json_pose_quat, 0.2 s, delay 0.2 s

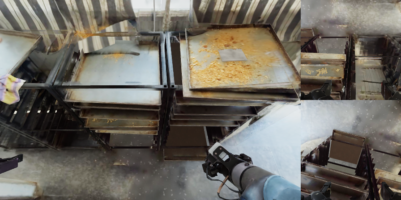R 385 -380 1049, 44 0 -90, -21 97 -10, 88. L 379 358 1128, 49 -2 -87, 3 100 -1, 88. Camera 266 -125 1674, 53 0 -85, 0 -100 -1
{"right": {"position": [0.385, -0.380, 1.049], "rotation": [0.222, -0.116, 0.968, -0.025], "gripper": 0.088}, "left": {"position": [0.379, 0.358, 1.128], "rotation": [0.255, 0.015, 0.967, -0.008], "gripper": 0.088}}

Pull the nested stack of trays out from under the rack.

{"right": {"position": [0.422, -0.393, 0.875], "rotation": [0.161, -0.390, 0.905, -0.057]}}
